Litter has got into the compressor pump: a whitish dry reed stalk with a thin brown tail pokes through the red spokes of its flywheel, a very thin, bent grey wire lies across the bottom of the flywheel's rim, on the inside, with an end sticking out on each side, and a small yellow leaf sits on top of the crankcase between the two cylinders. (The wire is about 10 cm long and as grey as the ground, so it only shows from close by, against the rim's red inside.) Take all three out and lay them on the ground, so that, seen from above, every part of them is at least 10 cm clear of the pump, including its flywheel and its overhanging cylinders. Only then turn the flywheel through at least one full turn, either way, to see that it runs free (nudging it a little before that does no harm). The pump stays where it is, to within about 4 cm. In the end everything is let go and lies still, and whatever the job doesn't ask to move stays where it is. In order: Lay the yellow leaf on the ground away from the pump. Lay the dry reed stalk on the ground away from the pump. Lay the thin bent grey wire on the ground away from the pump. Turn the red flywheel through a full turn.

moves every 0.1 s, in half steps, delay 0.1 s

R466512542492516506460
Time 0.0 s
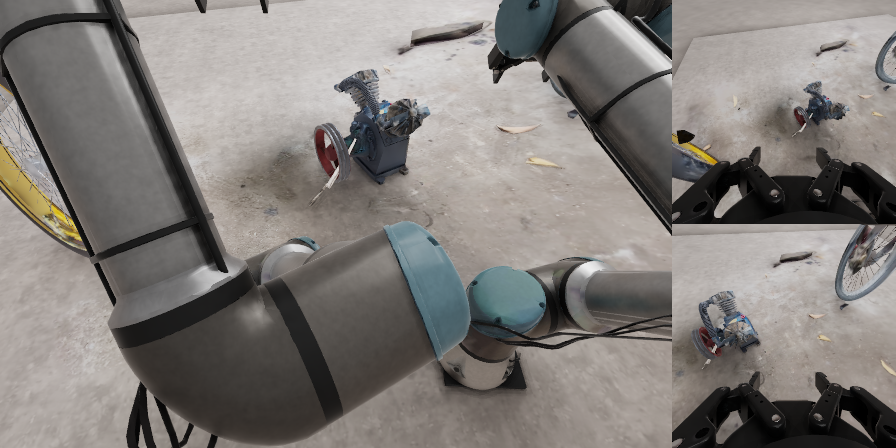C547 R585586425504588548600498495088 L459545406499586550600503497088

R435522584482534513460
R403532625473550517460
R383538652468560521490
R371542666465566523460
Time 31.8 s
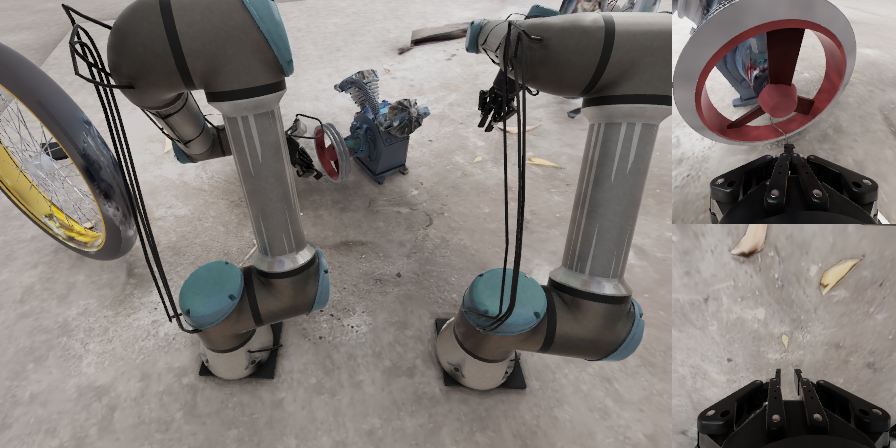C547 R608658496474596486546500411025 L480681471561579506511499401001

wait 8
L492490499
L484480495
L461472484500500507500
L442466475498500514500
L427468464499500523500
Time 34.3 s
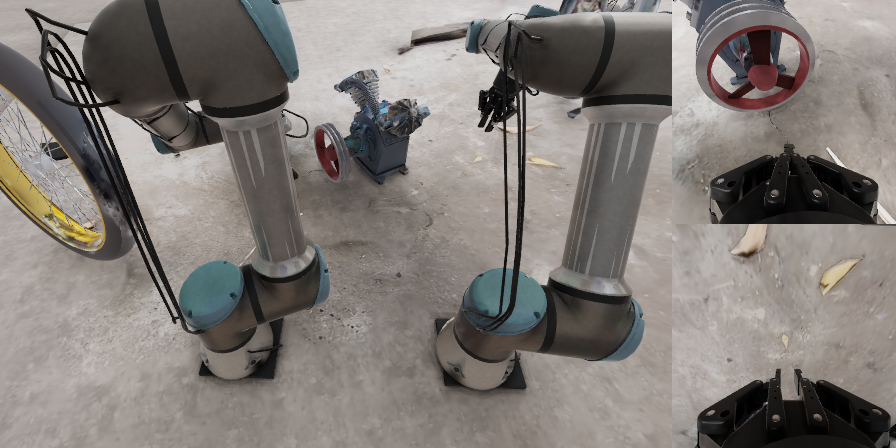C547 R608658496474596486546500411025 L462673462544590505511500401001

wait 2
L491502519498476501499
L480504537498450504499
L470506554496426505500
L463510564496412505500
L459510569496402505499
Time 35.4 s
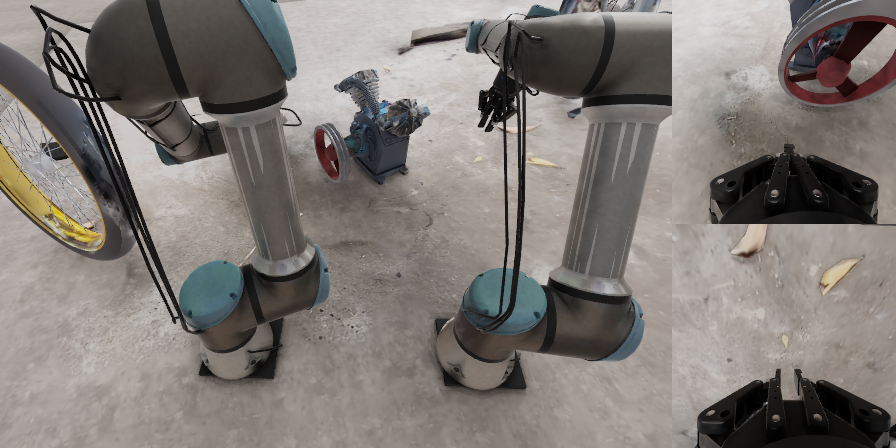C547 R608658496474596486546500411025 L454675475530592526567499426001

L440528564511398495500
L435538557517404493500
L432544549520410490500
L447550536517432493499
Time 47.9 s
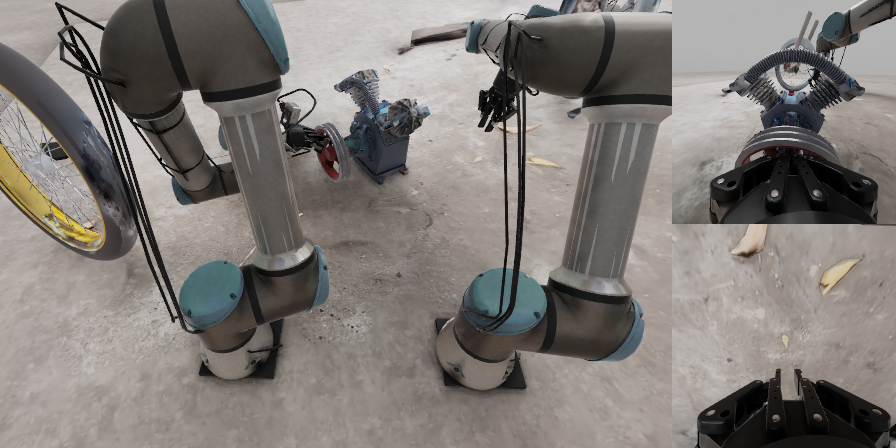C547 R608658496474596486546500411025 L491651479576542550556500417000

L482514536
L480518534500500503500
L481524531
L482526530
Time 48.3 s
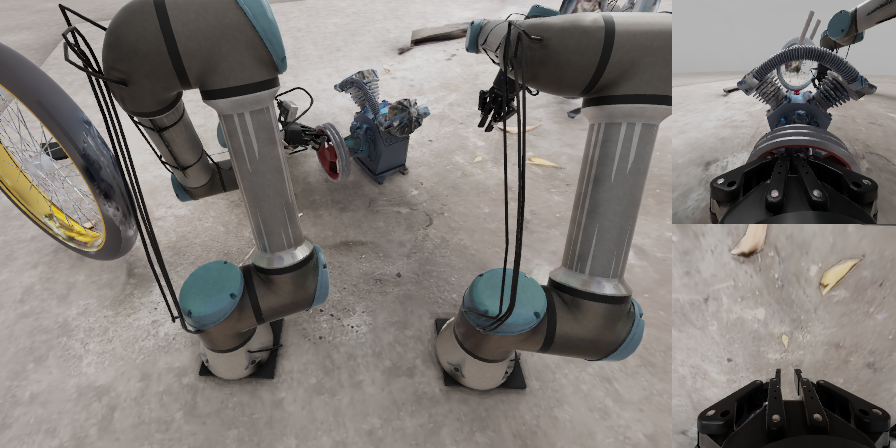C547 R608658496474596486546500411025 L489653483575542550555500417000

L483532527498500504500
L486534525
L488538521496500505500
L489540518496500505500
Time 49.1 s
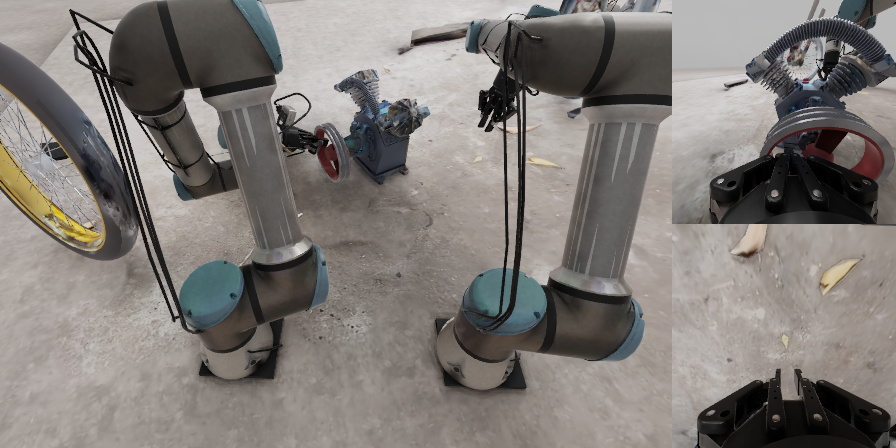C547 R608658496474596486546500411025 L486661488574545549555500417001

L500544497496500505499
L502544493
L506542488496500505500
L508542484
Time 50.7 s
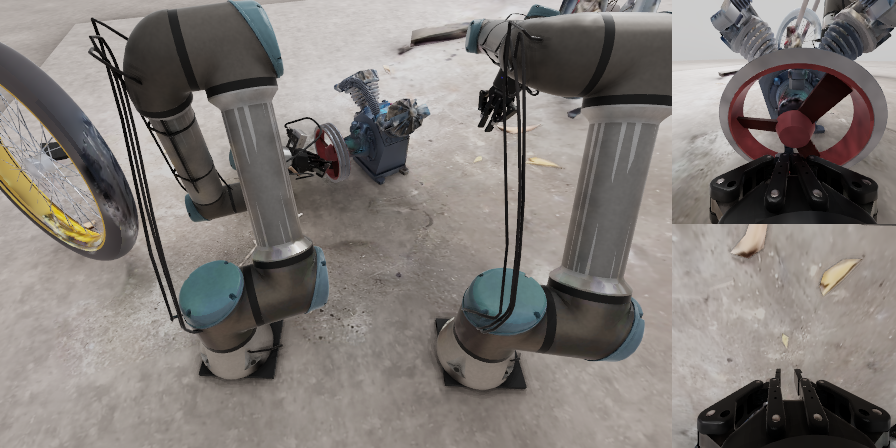C547 R608658496474596486546500411025 L491675478572550548556501417000

L523490461
L522484462
L520480463
L521476465
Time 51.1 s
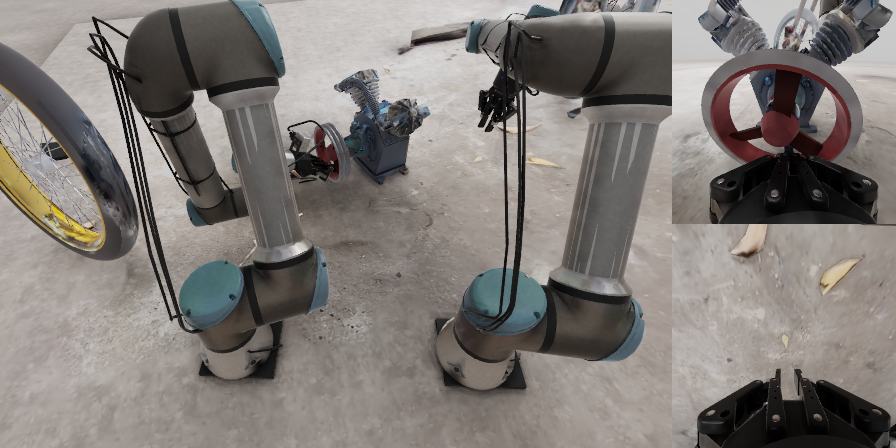C547 R608658496474596486546500411025 L494674473572550548556500417000

L518476470500500497500
L516476474
L511480482
L509486489
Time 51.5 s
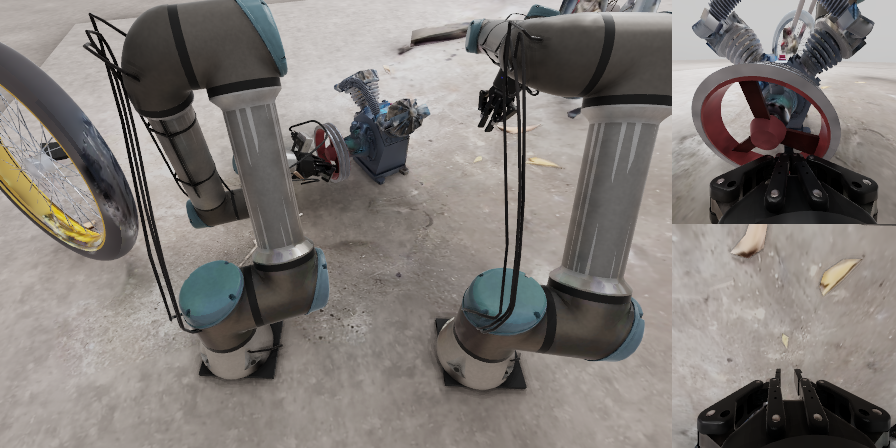C547 R608658496474596486546500411025 L495672470572550548556500417000

L507490492
L505494496
L503496498
L503496498
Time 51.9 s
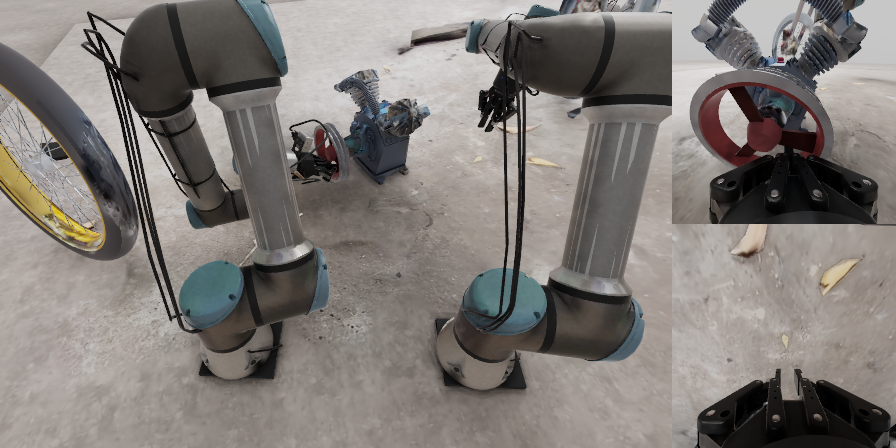C547 R608658496474596486546500411025 L496671469572550548556500417000

L503498498
hold
hold
hold
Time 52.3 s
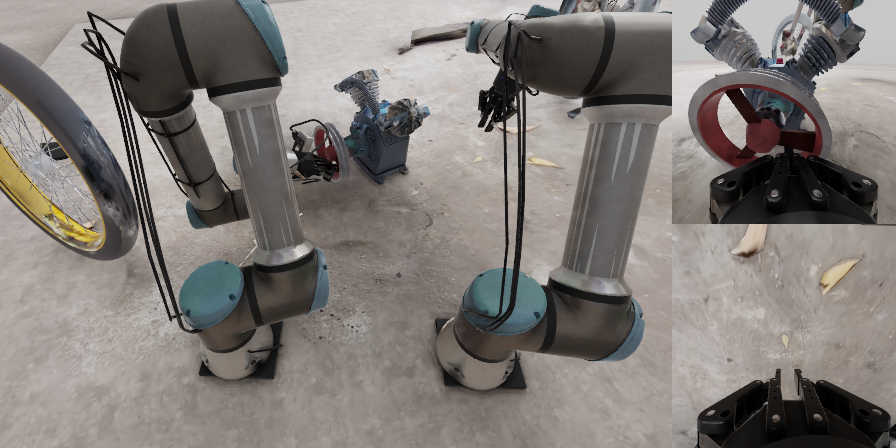C547 R608658496474596486546500411025 L496671469572549548556500417000

L481502494500500503500
L461506487498500504500
L443508480493500510500
L430510475489500515500
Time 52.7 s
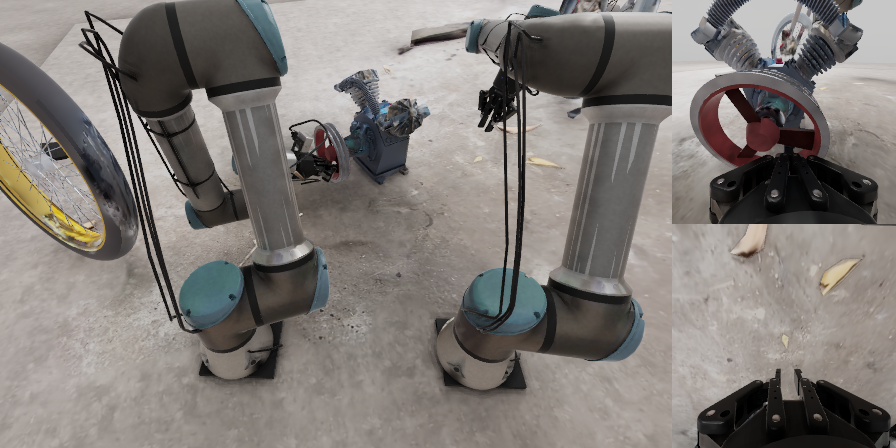C547 R608658496474596486546500411025 L494671468572550548555500417000

L423506469481500529500
L419502467474500539500
L399478467464500553540
L382456467459500562540
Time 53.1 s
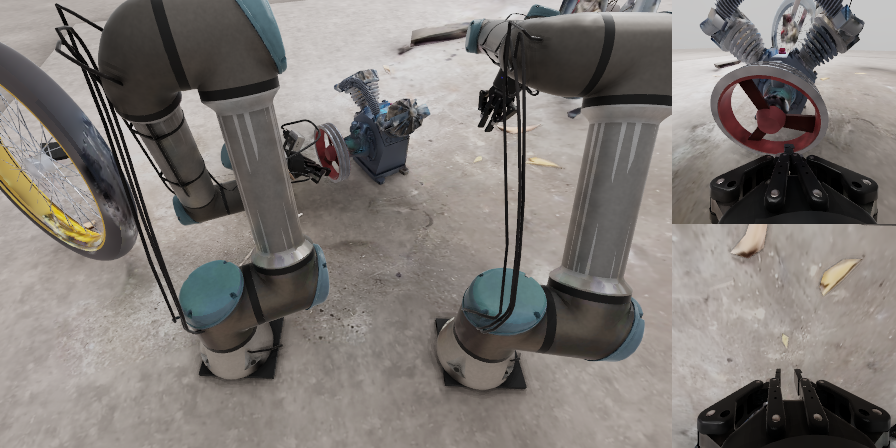C547 R608658496474596486546500411025 L485671465565562544556500417000

L370436471457500566540
L366420472457500566540
L378420472461500558540
L391426476465500550532
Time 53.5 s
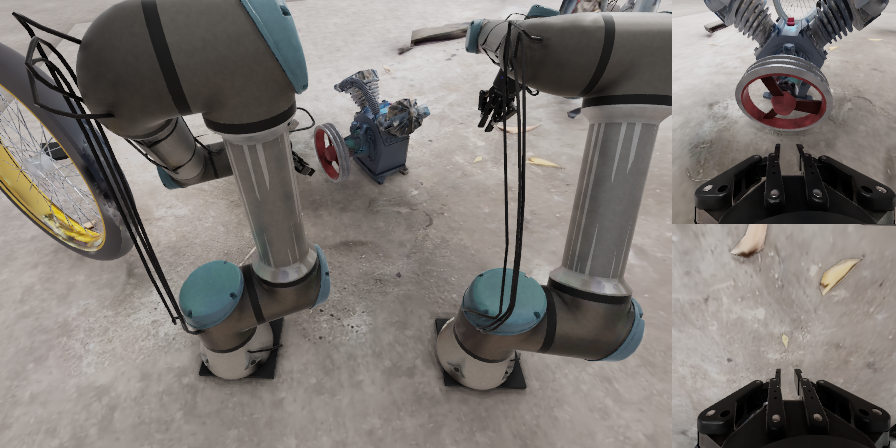C547 R608658496474596486546500411025 L470664462545584531556501417041

L417440481474500539519
L436454487480500530520
L459470491487500519511
L474482494491500511500
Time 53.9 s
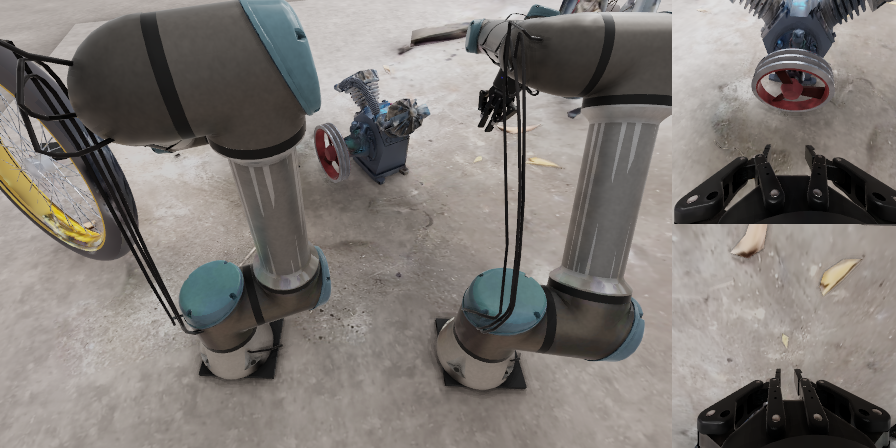C547 R608658496474596486546500411025 L460657460531593521556501417060

L486492498495500506500
L492496499
L496498501
hold
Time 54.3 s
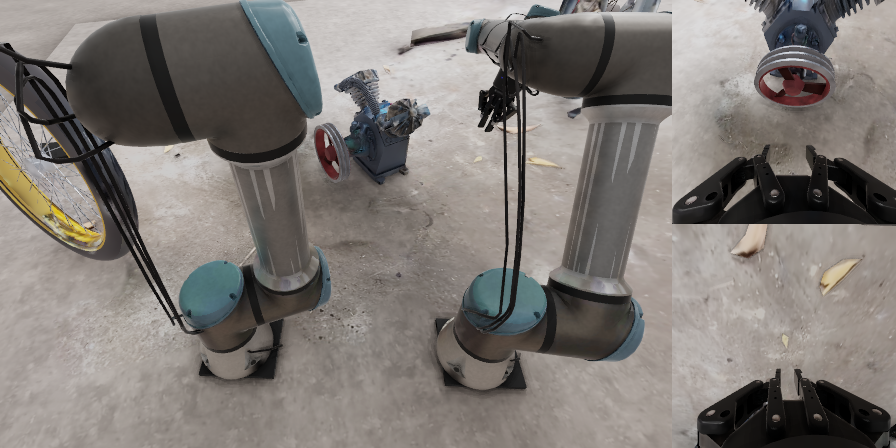C547 R608658496474596486546500411025 L459656460529594519556500417061

hold
hold
hold
hold
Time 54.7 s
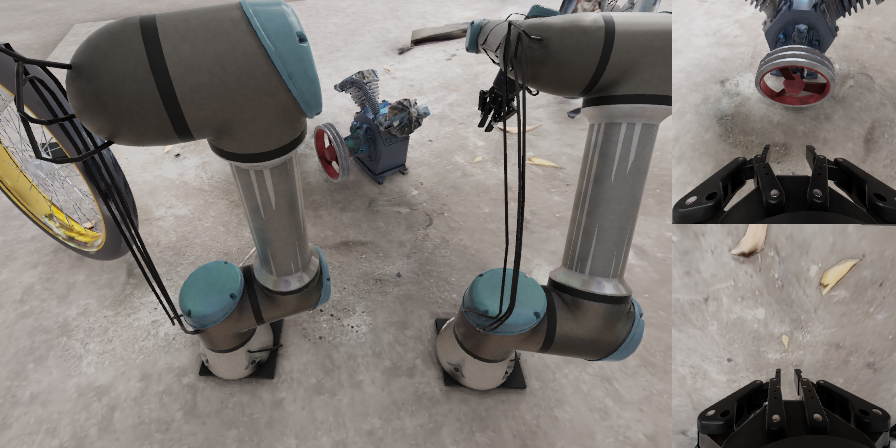C547 R608658496474596486546500411025 L458656460528594519556500417061

hold
hold
hold
hold
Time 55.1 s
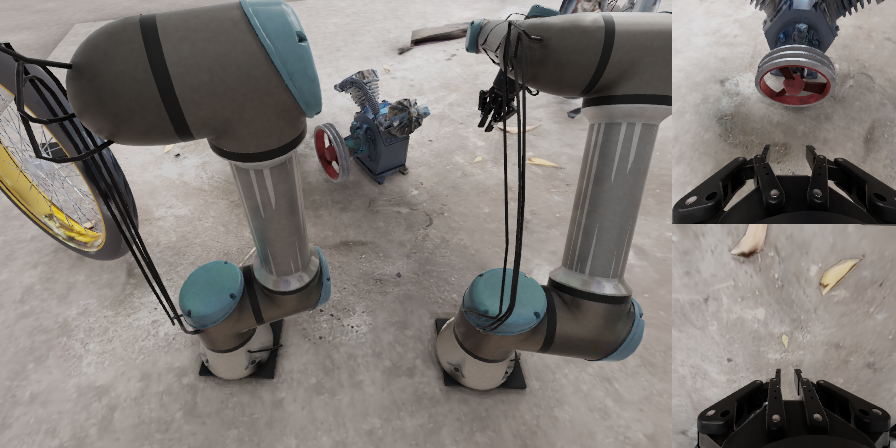C547 R608658496474596486546500411025 L458656460528594519556500417061

hold
hold
hold
hold
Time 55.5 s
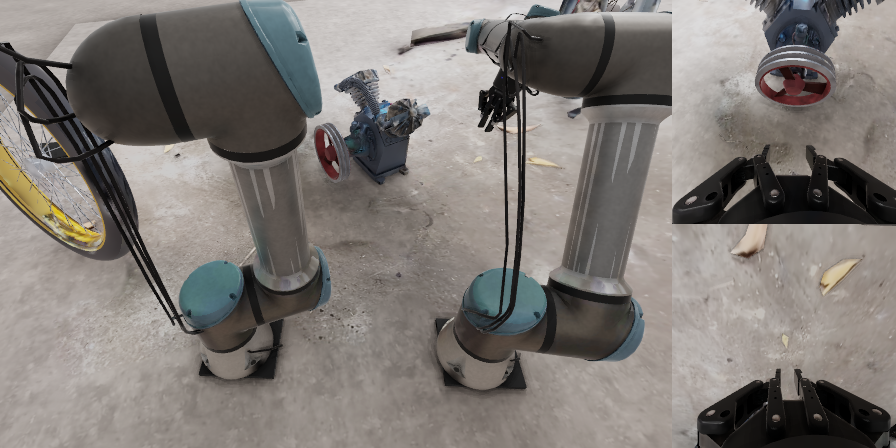C547 R608658496474596486546500411025 L458656460528594519556500417061

hold
hold
hold
hold
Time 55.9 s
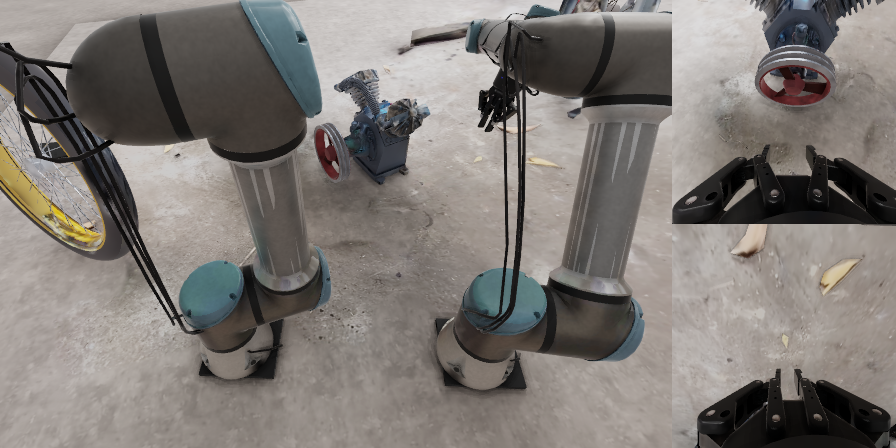C547 R608658496474596486546500411025 L459656460528594519556500417061

done
